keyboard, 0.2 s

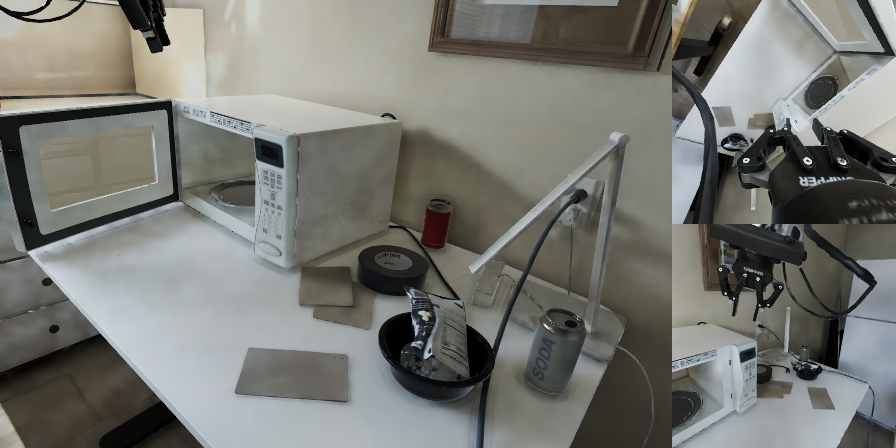R -317 27 843, 24 94 22, -5 -22 98, 45. Camera 479, 3 39 92, 100 -7 0

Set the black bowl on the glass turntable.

> d20 f6 s13 i1 e5 l1 x5
